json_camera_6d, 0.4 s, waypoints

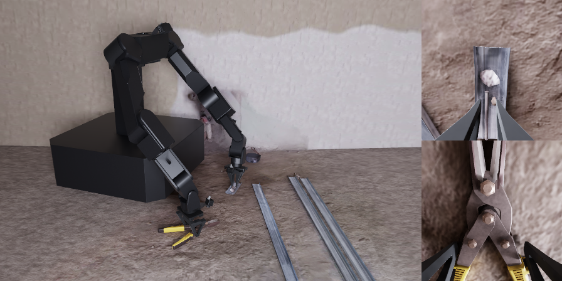R -76 353 1542, 6 92 39, 54 29 -79, 81. L 117 216 1898, -8 99 13, -93 -12 34, 19. Camera 878, 0 -94 -34
{"right": {"position": [-0.076, 0.353, 1.542], "rotation": [0.839, -0.257, 0.480, 0.541, 0.294, -0.788], "gripper": 0.081}, "left": {"position": [0.117, 0.216, 1.898], "rotation": [-0.347, 0.095, -0.933, -0.934, -0.118, 0.336], "gripper": 0.019}}

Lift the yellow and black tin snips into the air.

{"right": {"position": [-0.074, 0.351, 1.544], "rotation": [0.838, -0.256, 0.482, 0.543, 0.296, -0.786], "gripper": 0.003}, "left": {"position": [0.114, 0.186, 1.899], "rotation": [-0.343, 0.098, -0.934, -0.936, -0.120, 0.331], "gripper": 0.017}}
